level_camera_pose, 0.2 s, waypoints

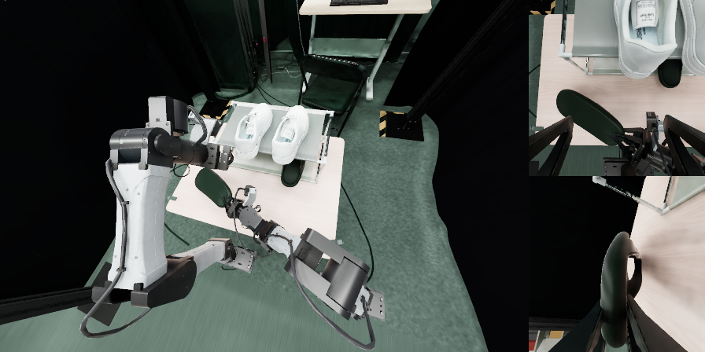R -225 589 205, -76 14 63, 31 94 17, 20. L -204 401 282, 13 87 48, 97 0 -25, 98. Camera 717, -11 89 45, 99 13 0
R444647301424514563531594517020 L449600321513587548597500475098

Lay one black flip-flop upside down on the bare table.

R437647303423513563515599498000
